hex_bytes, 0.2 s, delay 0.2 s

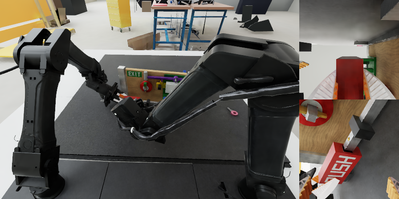R -43 397 409, -7 40 91, 42 84 -34, 68. L -116 425 497, 87 47 -16, 17 2 98, 20. Camera 487, 0 65 76, 100 0 0

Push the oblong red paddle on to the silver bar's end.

8008008008008008003D18297FD7C680E8017E3F35
